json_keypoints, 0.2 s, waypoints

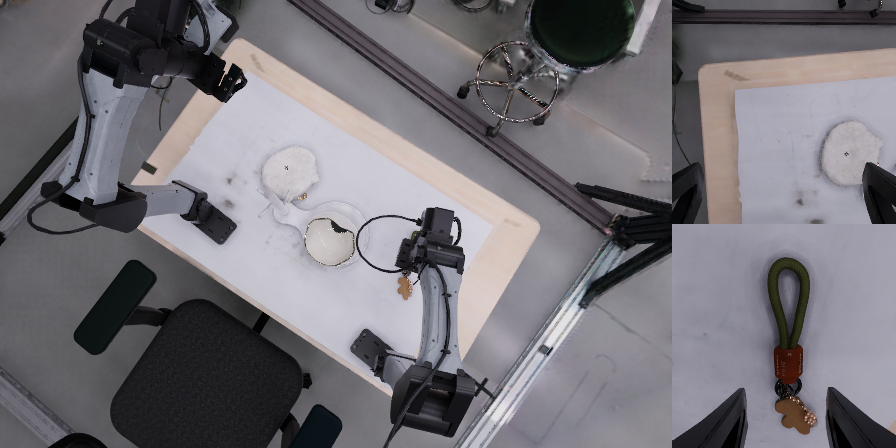R 242 -194 64, 1 1 -100, 35 -94 -1, 50. L 274 351 307, 47 -1 -88, 0 -100 1, 98. Camera 115 -56 1008, 8 7 -99, 62 -79 0
{"right": {"points": [240.7, -195.4, 184.3, 229.4, -161.0, 64.6, 254.1, -226.6, 64.0]}, "left": {"points": [218.2, 352.5, 413.3, 274.7, 292.1, 308.2, 274.3, 410.3, 306.6]}}

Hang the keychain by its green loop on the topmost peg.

{"right": {"points": [237.9, -195.8, 183.3, 224.3, -163.4, 63.3, 248.9, -228.8, 63.3]}}
